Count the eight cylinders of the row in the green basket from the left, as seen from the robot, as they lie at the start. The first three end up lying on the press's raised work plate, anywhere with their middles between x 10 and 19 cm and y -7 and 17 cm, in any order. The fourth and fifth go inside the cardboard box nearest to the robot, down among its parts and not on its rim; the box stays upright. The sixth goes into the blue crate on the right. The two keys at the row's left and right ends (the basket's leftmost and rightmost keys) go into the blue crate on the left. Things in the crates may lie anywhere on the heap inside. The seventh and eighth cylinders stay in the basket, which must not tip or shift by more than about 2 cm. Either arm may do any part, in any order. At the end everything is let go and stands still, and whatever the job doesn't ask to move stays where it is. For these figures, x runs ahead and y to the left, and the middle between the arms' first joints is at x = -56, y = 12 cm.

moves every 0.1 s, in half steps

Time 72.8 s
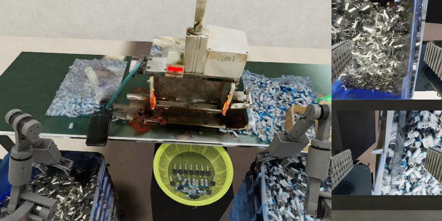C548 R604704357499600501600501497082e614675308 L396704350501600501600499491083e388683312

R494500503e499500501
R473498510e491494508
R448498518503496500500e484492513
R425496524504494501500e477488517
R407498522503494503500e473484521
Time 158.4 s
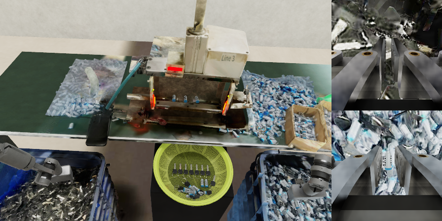C548 R637733337532592523595469492016e671626291 L375774372481596519596514526007e360630337

L499502499500500500509
L500500500500500500506
hold
hold
hold
L499488501
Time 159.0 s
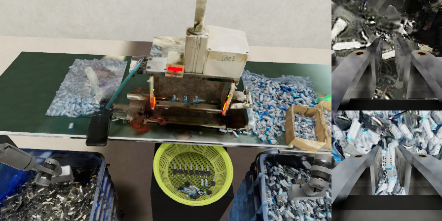C548 R637733337532592523595469492016e671626291 L375774371481596519596514525015e360630337

L500476500
L500472500
L500472503500500500511
L500472503500500500511
L500470503500500500509
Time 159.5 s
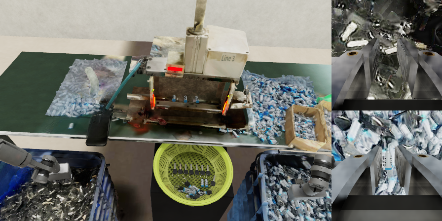C548 R637733337532592523595469492016e671626291 L375768371480596519596515525022e358625337

L501472501
L500484503
L499496501
hold
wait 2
R484486524507502501500e494504508
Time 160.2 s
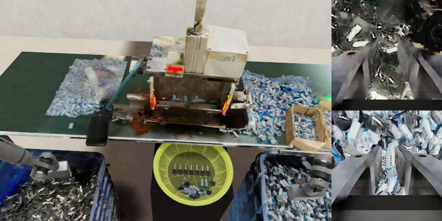C548 R636733338532592523595469492016e670627293 L375764372481596519596515525024e357622337

R445446583521510507500e477512534
R395390644535518516500e453516564
R354334676547524524500e431512589
R333294669549528533500e411502603
R330274638548526537500e399486603
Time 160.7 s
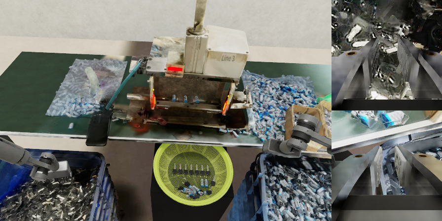C548 R605693376523584550593497463016e655629310 L375764372481596519596515525024e357622337

R348282594541522535500e401472590
R380320555530516530500e414466569
R426390525517508520500e446476539
R470458510507500510500e482492513
R494492503
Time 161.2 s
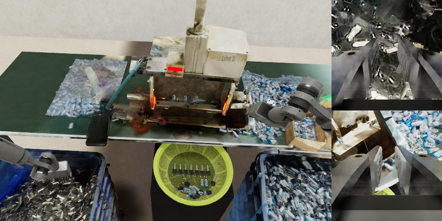C548 R583661387513576564587522456016e639624324 L375764372481596519596515525024e357622337

hold
hold
hold
R486532494493500499500e486514506
R449610477479494496500e458550511
R410692446465488496500e431588510
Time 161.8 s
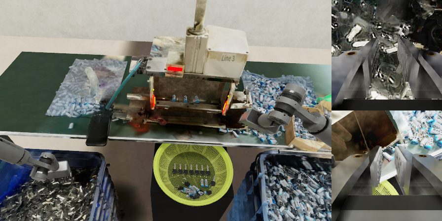C548 R576677384513582556589516456016e633630325 L375764372481596519596515525024e357622337

R386738408456484493500e409610503
R386738382458480489500e401612494
R404696381466480489500e412594486
R441620418479488493500e443558486
R476544465492496497500e477522494
